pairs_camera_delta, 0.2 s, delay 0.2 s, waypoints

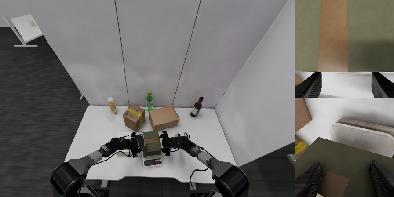R 88 298 848, -41 31 86, 10 95 -29, 60. L -47 303 832, 47 35 81, 12 89 -45, 61. Camera 956, 1 -66 -75

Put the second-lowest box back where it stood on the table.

R: position x=+25 y=-10 z=-4 rotation rx=+2.1 ry=-2.2 rz=+0.4 | L: position x=+60 y=-20 z=-8 rotation rx=+2.6 ry=+2.3 rz=-0.8 grip=-1
